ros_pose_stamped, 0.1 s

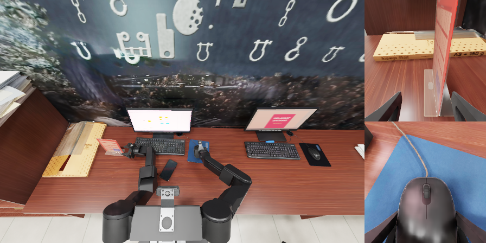R 541 -211 18, 65 15 -75, 22 -98 -1, 61. L 495 392 107, 11 99 -13, 99 -11 0, 58. Camera -57 -45 1173, 62 -2 -78, -1 -100 2
right_pose: {position: {x: 0.5410, y: -0.2115, z: 0.0184}, orientation: {x: -0.929, y: -0.102, z: -0.353, w: 0.044}}
right_gripper: {position: 0.0614}
left_pose: {position: {x: 0.4948, y: 0.3918, z: 0.1070}, orientation: {x: -0.559, y: -0.503, z: -0.491, w: 0.439}}
left_gripper: {position: 0.0580}

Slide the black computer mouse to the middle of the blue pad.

right_pose: {position: {x: 0.5424, y: -0.2172, z: 0.0180}, orientation: {x: -0.929, y: -0.093, z: -0.356, w: 0.039}}
right_gripper: {position: 0.0483}
left_pose: {position: {x: 0.4949, y: 0.3917, z: 0.1072}, orientation: {x: -0.559, y: -0.503, z: -0.491, w: 0.439}}
left_gripper: {position: 0.0598}
